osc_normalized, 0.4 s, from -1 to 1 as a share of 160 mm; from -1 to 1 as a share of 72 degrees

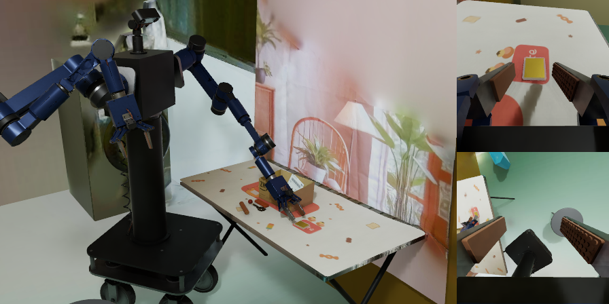R 237 -505 425, 29 1 -96, -65 -73 -20, 75. L 655 -11 34, 69 -35 -63, -46 -89 0, 55. Camera 941 -1612 897, -32 88 -34, 94 34 0

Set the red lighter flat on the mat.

[0.000, 0.000, 0.000, 0.000, 0.000, 0.000, -1.00, -0.003, -0.009, 0.003, -0.001, -0.001, -0.002, -0.48]
